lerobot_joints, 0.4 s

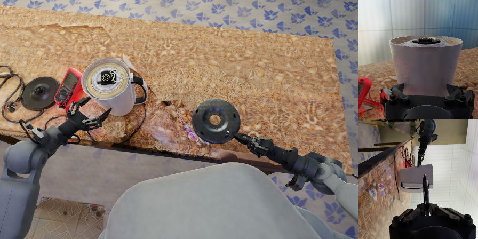R joints 7 -39 -85 126 -53 35 51, 267 -249 151, 64 77 -2, 2 1 100, 13. L joints 63 -30 -32 -116 -51 25 29, 495 174 121, 64 -72 -26, -75 -66 0, 89. Camera 89 -24 842, 36 -8 -93, -22 -98 0
{"right_j1.pos": 6.8, "right_j2.pos": -39.4, "right_j3.pos": -84.9, "right_j4.pos": 126.3, "right_j5.pos": -52.6, "right_j6.pos": 34.5, "right_j7.pos": 50.9, "right_grip.pos": 14, "left_j1.pos": 63.1, "left_j2.pos": -30.4, "left_j3.pos": -31.9, "left_j4.pos": -116.0, "left_j5.pos": -50.5, "left_j6.pos": 25.5, "left_j7.pos": 29.3, "left_grip.pos": 100}

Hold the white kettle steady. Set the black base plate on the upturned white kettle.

{"right_j1.pos": 4.3, "right_j2.pos": -32.7, "right_j3.pos": -74.0, "right_j4.pos": 129.3, "right_j5.pos": -42.6, "right_j6.pos": 35.2, "right_j7.pos": 42.7, "right_grip.pos": 0, "left_j1.pos": 63.1, "left_j2.pos": -30.4, "left_j3.pos": -31.9, "left_j4.pos": -116.0, "left_j5.pos": -50.5, "left_j6.pos": 25.5, "left_j7.pos": 29.3, "left_grip.pos": 100}
